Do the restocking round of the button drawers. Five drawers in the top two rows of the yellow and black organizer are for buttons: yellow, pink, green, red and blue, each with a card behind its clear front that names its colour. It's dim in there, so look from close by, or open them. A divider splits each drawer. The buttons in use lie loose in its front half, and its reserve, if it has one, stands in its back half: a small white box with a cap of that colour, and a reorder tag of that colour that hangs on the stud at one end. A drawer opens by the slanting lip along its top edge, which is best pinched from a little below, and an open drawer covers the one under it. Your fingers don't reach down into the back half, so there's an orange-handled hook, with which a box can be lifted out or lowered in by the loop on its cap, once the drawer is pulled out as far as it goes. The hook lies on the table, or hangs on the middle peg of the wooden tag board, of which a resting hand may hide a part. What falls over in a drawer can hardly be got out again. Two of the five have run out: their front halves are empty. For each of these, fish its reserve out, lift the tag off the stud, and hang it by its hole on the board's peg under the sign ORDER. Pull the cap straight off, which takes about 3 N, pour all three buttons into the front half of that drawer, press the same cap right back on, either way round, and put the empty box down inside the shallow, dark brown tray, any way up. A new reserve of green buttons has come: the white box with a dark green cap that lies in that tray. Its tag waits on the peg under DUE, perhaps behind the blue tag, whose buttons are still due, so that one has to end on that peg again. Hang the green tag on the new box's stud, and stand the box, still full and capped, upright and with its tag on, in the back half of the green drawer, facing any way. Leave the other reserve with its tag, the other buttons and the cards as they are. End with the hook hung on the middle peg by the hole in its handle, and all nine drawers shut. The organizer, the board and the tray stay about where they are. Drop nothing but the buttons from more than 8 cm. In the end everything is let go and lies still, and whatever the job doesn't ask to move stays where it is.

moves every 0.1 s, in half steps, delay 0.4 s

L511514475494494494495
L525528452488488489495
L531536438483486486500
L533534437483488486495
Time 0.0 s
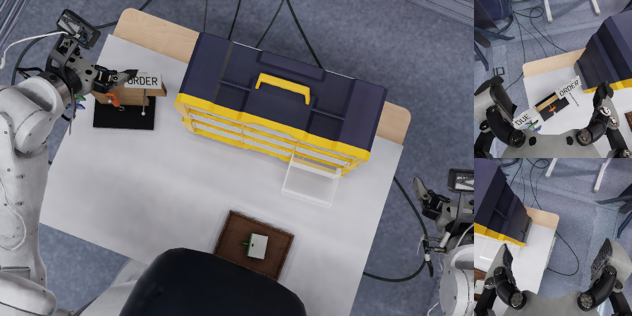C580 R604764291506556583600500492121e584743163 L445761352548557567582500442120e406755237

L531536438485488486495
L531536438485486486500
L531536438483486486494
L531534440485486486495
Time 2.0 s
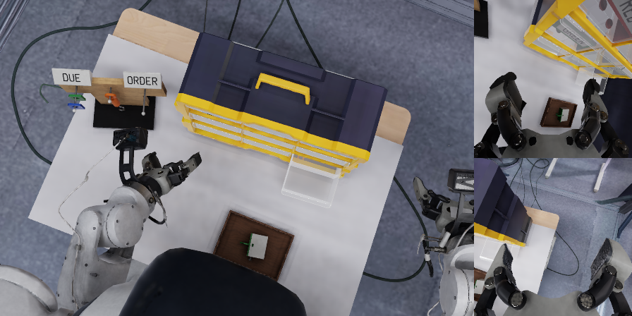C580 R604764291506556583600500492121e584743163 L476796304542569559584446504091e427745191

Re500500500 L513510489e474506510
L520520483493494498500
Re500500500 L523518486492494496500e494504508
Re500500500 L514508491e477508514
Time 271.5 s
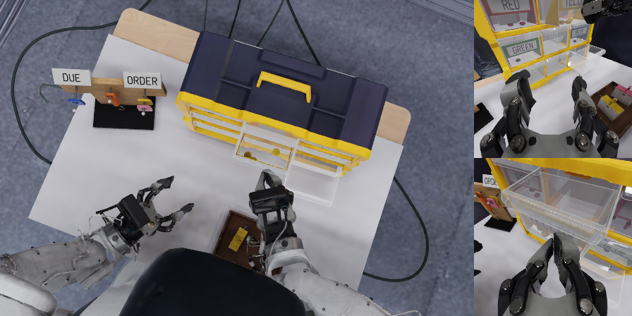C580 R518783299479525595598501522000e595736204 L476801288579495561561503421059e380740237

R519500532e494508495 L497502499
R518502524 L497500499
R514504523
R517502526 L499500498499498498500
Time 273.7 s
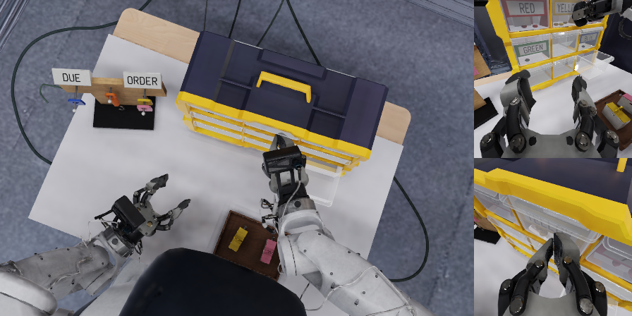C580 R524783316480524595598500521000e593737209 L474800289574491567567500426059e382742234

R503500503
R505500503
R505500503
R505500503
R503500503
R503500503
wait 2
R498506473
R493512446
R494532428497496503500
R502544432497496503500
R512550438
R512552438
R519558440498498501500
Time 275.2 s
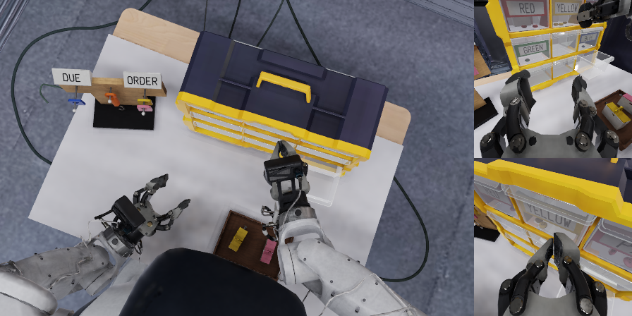C580 R525785310481523595598499520000e594737206 L474800289574491567567500426059e382742234

R519558441
R522560445
R523562447496498499500
R524562448e495508464
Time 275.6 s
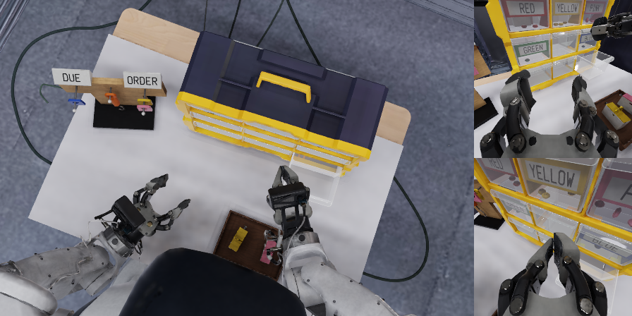C580 R527793299479523595598501521000e595738198 L474800289574491567567500426059e382742234

R525564454e490512468
R527566458499500498500
R526564462
R519568475
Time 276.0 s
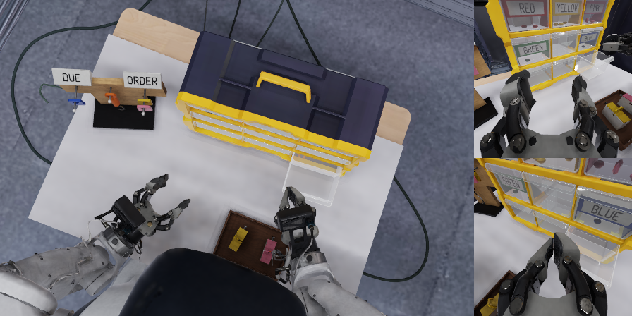C580 R531803289478523595597501523000e595739193 L474800289574491567567500426059e382742234

R518574484
R516570491497502499500
R516558505497504499500
R515546520
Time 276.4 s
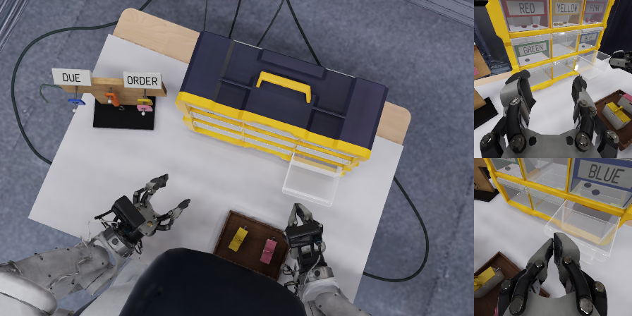C580 R537816282478523595597500523000e592742189 L474800289574491567567500426059e382742234

R516524537
R517508547
R519498559
R519498561
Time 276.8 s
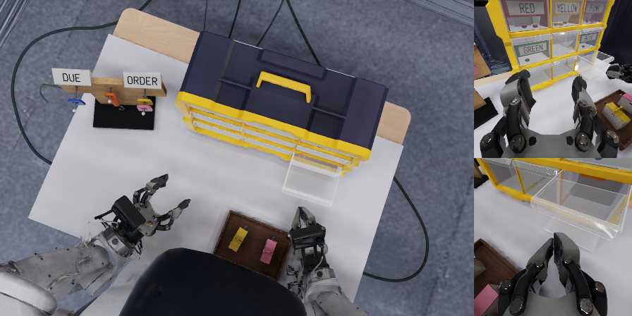C580 R540828282479524595598500522000e587747191 L474800289574491567567500426059e382742234

R521498560
R519498553
R515498541
R510498524
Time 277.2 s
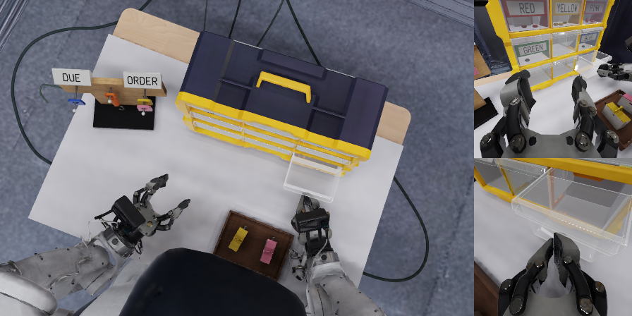C580 R543831292479525595598501522000e584749196 L474800289574491567567500426059e382742234

R507498521
R507500521e491506505
R507498521e489506506
R507502515
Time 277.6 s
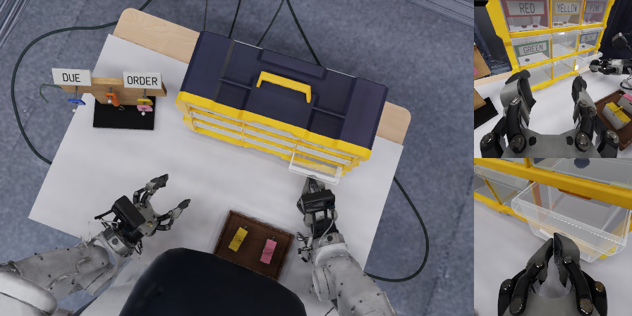C580 R547830301479524595598500521000e582749201 L474800289574491567567500426059e382742234

R504504511
R504500513
R504498513
R504500513
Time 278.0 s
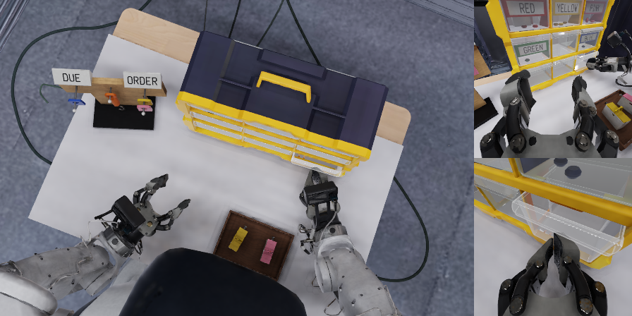C580 R548830305479524595598500521000e581750203 L474800289574491567567500426059e382742234

R503500510
R501500504
hold
hold
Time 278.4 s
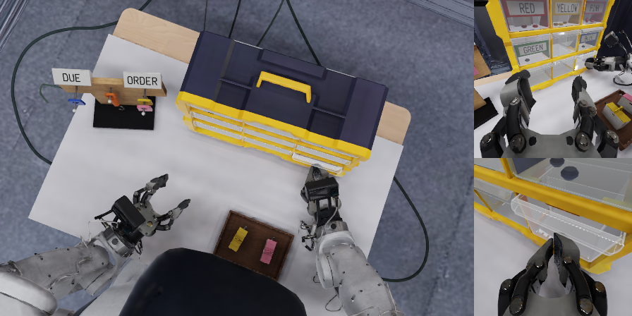C580 R549830307479524595598500521000e580750204 L474800289574491567567500426059e382742234

hold
R493496479502502499514
R485494454504502501506
R476476430514498506529
R473460421523496507524
R475454416525498507540
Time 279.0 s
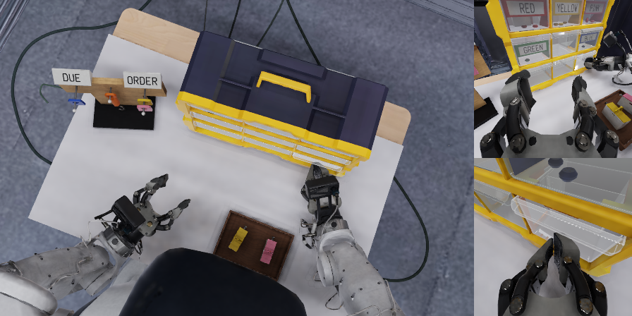C580 R549831308479525595598500521000e579750205 L474800289574491567567500426059e382742234

R473452416527498506532
R473452416528498508520
R476452417528500508506
R484474449514500506500
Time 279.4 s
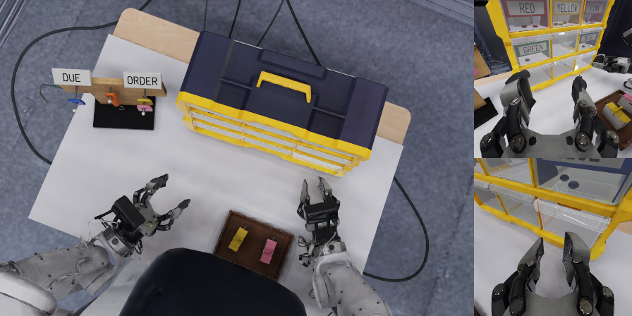C580 R547825298480513597598499520029e582750197 L474800289574491567567500426059e382742234

R490496480
R494496495
R494496495
R494496495
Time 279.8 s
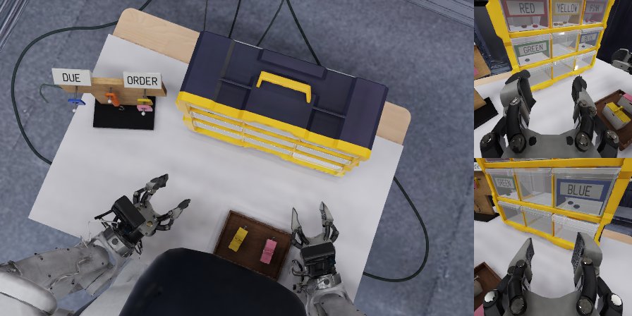C580 R543814281480490597598499520060e581751189 L474800289574491567567500426059e382742234

R494496495
R494498495
R494498495
R494498495
R494498495
R494498495
R494498495
R495498497
R496498499
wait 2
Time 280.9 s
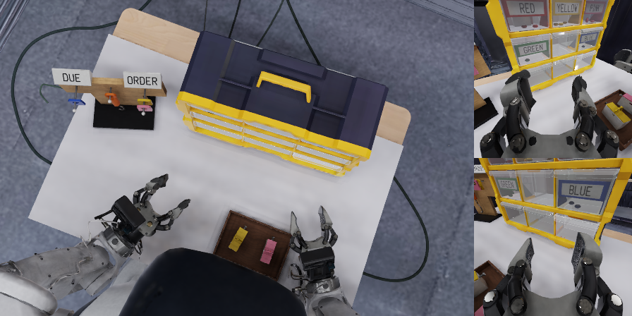C580 R543813280480490597598500520060e581751188 L474800289574491567567500426059e382742234

hold
hold
hold
hold
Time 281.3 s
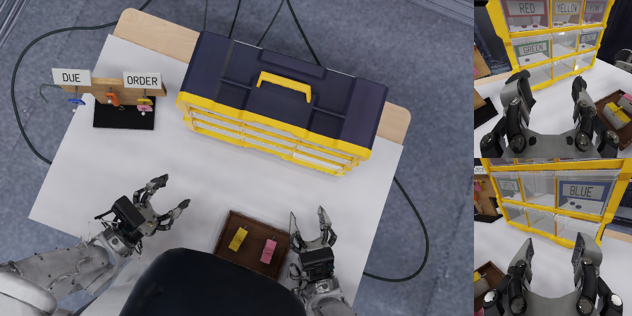C580 R542813280480490597598500521060e581751187 L474800289574491567567500426059e382742234

hold
hold
hold
hold
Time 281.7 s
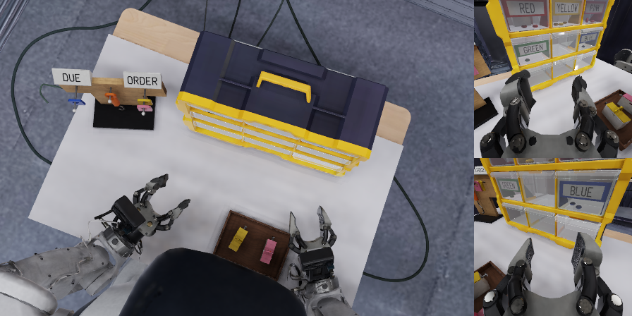C580 R542813280479490597598500521060e581751187 L474800289574491567567500426059e382742234

hold
hold
hold
hold
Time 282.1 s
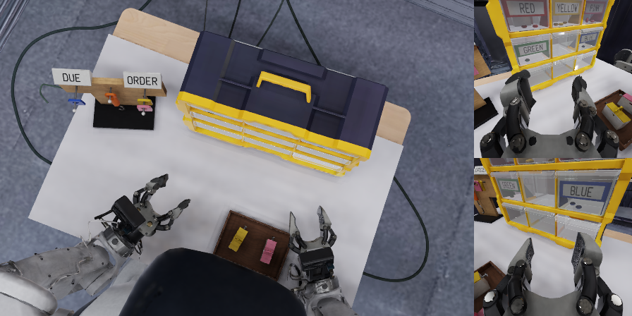C580 R542813280479490597598500521060e581751187 L474800289574491567567500426059e382742234

done
